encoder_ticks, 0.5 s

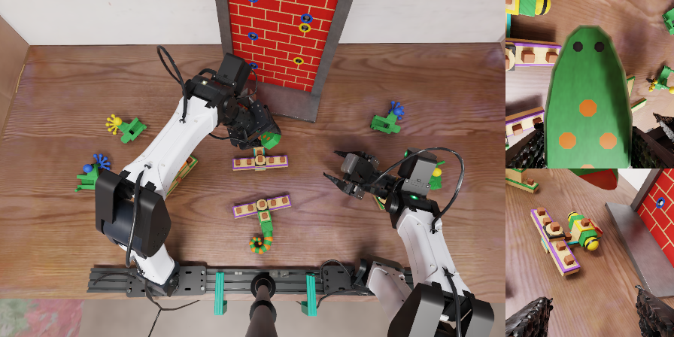R joints -15 64 26 -10 -63 -66, 267 -171 151, 54 76 -37, 83 -43 35, 54. L joints -27 105 92 -59 35 -49, 330 -11 184, 0 -61 -79, 31 -76 58, 49. Camera 0 21 873, 34 1 -94, 0 -100 -1
1875,2771,2342,1932,1334,1293,54,1745,3244,3098,1371,2442,1485,49

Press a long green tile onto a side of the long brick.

1797,2753,2466,1638,1504,1229,53,1667,3281,3119,1368,2137,1549,39
